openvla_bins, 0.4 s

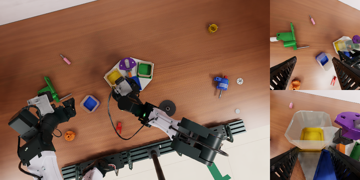R -70 -31 863, -49 -64 60, 79 -61 0, 76. L -294 55 741, 8 -53 84, 92 -28 -26, 93. Camera 888, 0 -4 -100

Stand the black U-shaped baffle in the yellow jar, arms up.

165 146 114 125 137 136 207 103 158 135 114 156 61 255
